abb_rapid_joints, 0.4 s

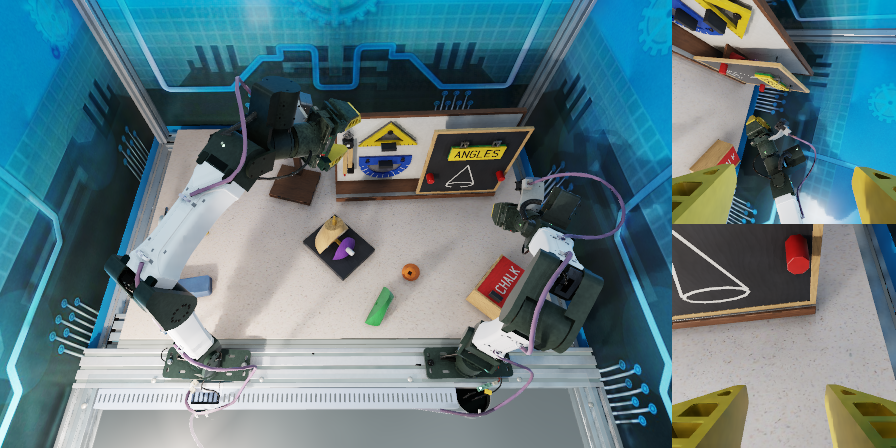R joints -33 84 45 -6 -26 -18, 359 -447 124, 76 4 -64, -2 -100 -9, 42. L joints -35 97 116 -44 18 -82, 342 -25 427, 49 -76 -42, 22 -35 91, 64. Camera -158 -4 961, 50 0 -87, -1 -100 -1
T_ROB_R: MoveAbsJ [-33.5,84.3,45.3,-6.2,-26.5,-17.8], vmax, fine, tool0;
T_ROB_R: g_MoveTo 42.2;
T_ROB_L: MoveAbsJ [-34.8,96.8,115.5,-44.4,17.7,-81.7], vmax, fine, tool0;
T_ROB_L: g_MoveTo 63.9;

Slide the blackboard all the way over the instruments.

T_ROB_R: MoveAbsJ [-32.2,91.2,48.4,5.0,-27.4,-17.4], vmax, fine, tool0;
T_ROB_R: g_MoveTo 42.5;
T_ROB_L: g_MoveTo 63.8;
